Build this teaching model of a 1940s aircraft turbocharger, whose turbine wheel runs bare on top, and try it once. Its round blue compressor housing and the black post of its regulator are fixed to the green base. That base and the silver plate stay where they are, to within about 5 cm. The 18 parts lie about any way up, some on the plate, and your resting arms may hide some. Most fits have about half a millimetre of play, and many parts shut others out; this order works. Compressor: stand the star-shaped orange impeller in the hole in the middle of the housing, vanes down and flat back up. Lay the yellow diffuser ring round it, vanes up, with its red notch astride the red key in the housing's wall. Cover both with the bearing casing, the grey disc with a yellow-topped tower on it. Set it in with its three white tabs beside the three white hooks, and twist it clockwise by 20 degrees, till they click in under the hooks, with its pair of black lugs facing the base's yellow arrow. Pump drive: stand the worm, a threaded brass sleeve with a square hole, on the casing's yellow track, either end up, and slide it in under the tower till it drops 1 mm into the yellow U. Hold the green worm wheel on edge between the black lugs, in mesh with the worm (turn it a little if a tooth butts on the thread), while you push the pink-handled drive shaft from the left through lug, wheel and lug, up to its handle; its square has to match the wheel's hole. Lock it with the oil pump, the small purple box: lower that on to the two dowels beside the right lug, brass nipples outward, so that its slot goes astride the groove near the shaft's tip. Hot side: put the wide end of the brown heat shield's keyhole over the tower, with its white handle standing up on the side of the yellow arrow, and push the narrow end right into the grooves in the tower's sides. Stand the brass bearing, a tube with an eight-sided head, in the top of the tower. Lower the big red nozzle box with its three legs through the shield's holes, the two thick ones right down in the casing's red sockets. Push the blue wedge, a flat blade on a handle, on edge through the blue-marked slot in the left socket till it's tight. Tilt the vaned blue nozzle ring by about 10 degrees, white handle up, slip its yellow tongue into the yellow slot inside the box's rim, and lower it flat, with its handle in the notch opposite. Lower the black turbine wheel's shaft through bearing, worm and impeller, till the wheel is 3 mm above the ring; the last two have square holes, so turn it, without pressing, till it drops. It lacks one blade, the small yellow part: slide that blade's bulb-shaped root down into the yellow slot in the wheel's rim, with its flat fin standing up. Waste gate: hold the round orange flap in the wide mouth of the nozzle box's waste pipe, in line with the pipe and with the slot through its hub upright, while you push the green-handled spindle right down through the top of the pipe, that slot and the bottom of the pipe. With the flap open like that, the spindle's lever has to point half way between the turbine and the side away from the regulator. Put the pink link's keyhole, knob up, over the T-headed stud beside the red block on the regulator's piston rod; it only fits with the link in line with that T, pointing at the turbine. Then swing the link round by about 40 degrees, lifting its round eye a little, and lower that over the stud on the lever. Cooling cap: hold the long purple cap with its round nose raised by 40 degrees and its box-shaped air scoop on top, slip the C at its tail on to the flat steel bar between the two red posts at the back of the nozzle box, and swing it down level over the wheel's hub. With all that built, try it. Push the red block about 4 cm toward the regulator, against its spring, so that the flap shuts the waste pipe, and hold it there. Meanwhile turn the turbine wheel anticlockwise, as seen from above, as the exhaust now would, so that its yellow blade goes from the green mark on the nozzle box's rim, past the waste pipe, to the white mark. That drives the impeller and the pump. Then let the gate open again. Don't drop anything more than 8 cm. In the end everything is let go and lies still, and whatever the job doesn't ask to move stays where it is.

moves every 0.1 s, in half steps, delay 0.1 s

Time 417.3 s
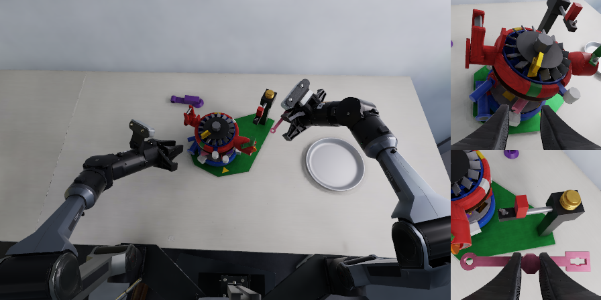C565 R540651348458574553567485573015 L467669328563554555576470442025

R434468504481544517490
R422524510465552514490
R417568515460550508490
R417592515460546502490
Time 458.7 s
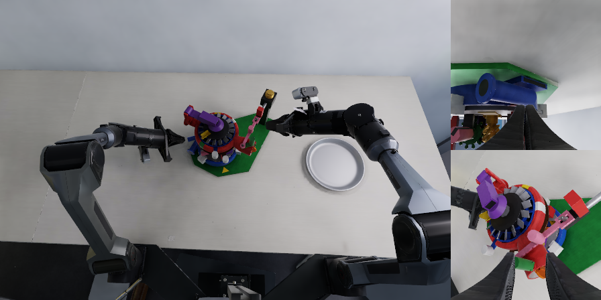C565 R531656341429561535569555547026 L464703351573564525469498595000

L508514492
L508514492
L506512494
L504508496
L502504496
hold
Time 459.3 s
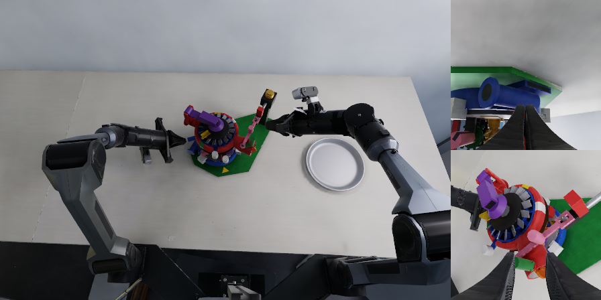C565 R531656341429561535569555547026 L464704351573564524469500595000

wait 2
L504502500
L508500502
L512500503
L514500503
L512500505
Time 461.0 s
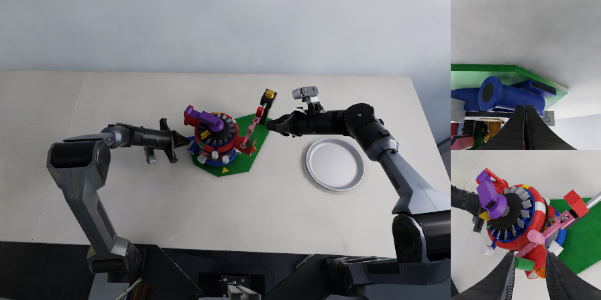C565 R531656341429561535569555547026 L468705351573565523469501595000

L504494504
L504494502
L502494502
L502496502
L502496502
L502496500
L502496500
L502496500
L502496500
L502496500
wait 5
L496496496500502498500
L490496493500504498500
L473496487
L459498482502506500500
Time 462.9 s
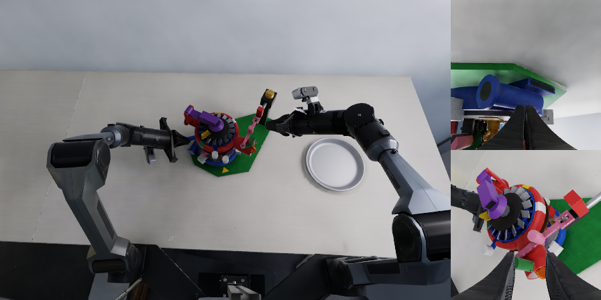C565 R531656341429561535569555547026 L467704351574563523470502595000

L451504485502502502500
L443512487500496506500
L453520489496494508500
L465522488496496508500
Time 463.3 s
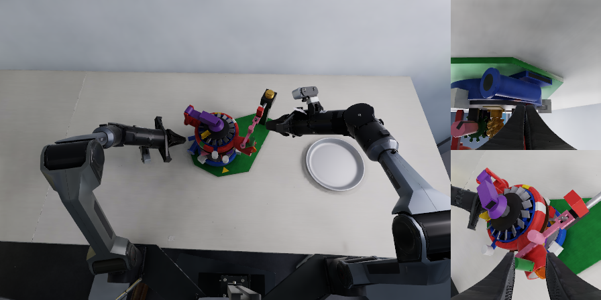C565 R531656341429561535569555547026 L464702351576561523471500596000

L475522485494498508500
L477522485494498508500
L477522487494498508500
L477520487496498508500
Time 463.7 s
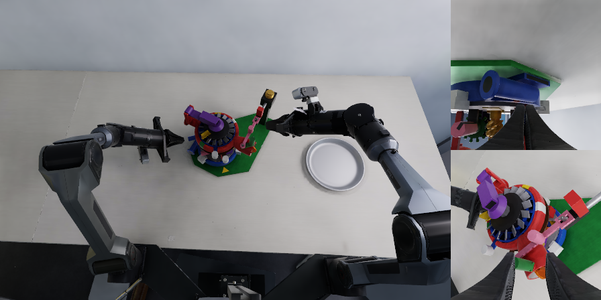C565 R531656341429561535569555547026 L463702350576561523471500596000

L481518491496498506500
L486512495498498504500
L492508498
L496504500
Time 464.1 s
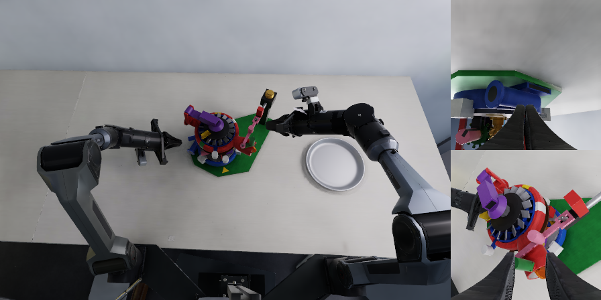C565 R531656341429561535569555547026 L460704349574563523470501595000

hold
hold
hold
R497502514490518507500 L498498492503510510500
R494504528479536513500 L493492486505520522500
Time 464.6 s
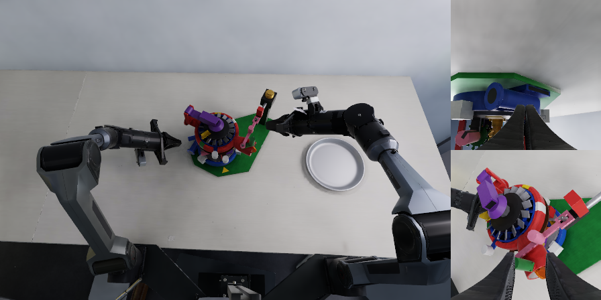C565 R531656341429561535570555546026 L460704349573564522471500596000

R489510551462566528489 L481472481516540541500
R484516565448584541489 L471452484527554557500
R480524565441592549488 L456428494536558570500
R479532559439592554493 L444416505542558578500
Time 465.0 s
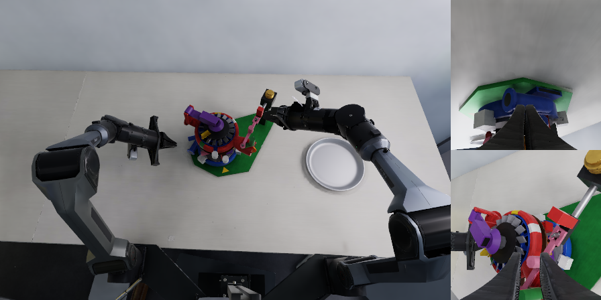C565 R529658351436559549568574501011 L455698345558580513500484599000

R478536543451576547495 L431394522547550582500
R478540529460560538500 L424380532551544583500
R481546511477532519495 L422358540555534581500
R484550497490510507500 L422344540557528579500
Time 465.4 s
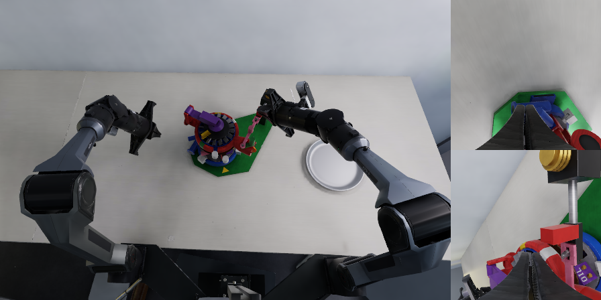C565 R526663357442557558544582462000 L444680348522594525539468586000

R491544490496498500500 L432334538556522571500
R495538490 L440330535558518565500
R498526492496498500500 L484366531547522553500
R500518492 L524402527535526546500
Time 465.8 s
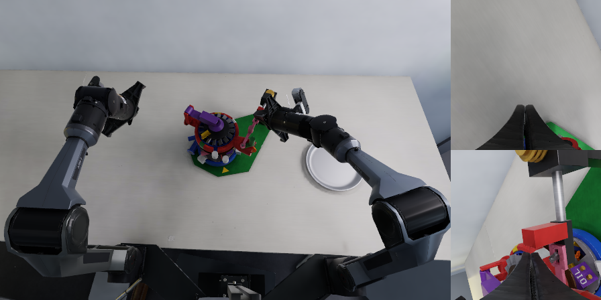C565 R524668357442558557543582462000 L433656353492586551563465569000

R500512494 L585468519516538539500
R502510494 L627514513504548536500
R502510494 L654544501496554534500
R502510494 L664566493492556535500
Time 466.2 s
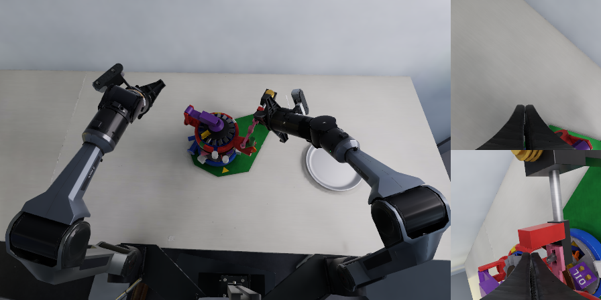C565 R525669357442558557543581461000 L451654354488581558585478548000

R502508496 L659568479494554534500
R502506498 L651564471496554534500
L619550473497542524500
L591538475499530516500
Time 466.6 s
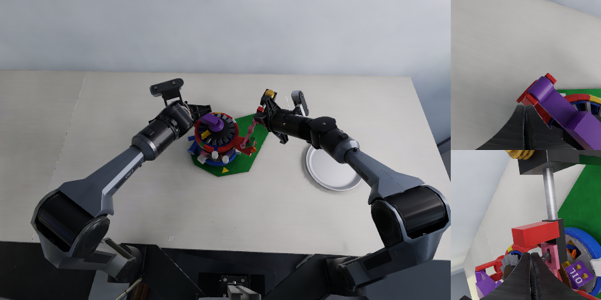C565 R525670356442559556543581461000 L475665349490581557598497520000

L551522487498516508500
L526512497500508504500
L514506501
L510502501
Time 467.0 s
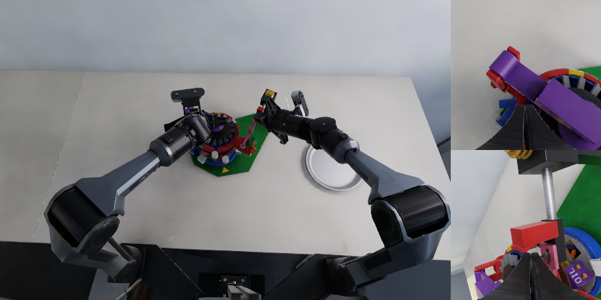C565 R525670356442559556544581461000 L480667348491582557599501514000

L510502501
L510502501
L510502501
L508500502
L504498502
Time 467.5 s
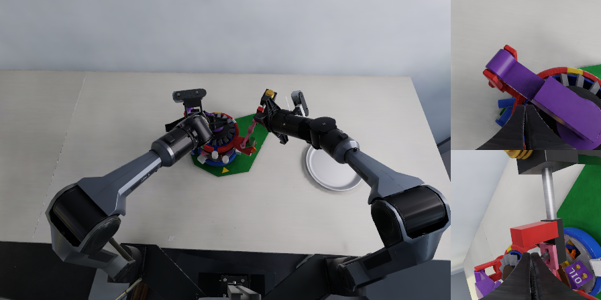C565 R525670356442559556544581461000 L481668347491582557599502513000

L502498502
L502496502
hold
hold
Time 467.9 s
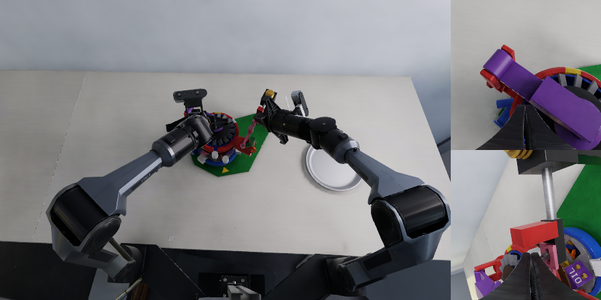C565 R525670356442559556544581461000 L481668348491581558599501513000

hold
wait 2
R502500504498500500500 L500506502500500498500
R507500510 L502510502502498496500
R509498520 L502520502
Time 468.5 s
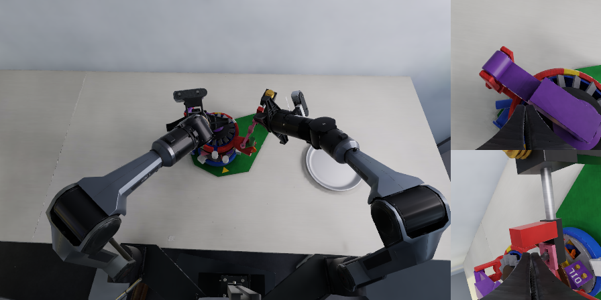C565 R525671356442559556543580459000 L482668348492581558599500513000

R514492531 L500528498
R516490537 L500534498
R520488543 L502536498
R527488545 L498534494498502502500
